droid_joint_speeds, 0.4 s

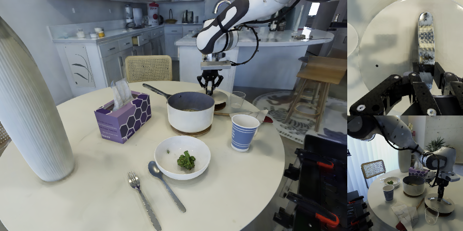R joints -20 49 -8 -79 6 126 28, 650 -327 70, -3 0 -100, 84 54 -3, 22. Camera 300 504 435, 50 -71 -50, -82 -57 -2

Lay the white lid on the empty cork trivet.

[0.00, 0.07, 0.00, 0.03, 0.01, 0.03, -0.01, 1.00]
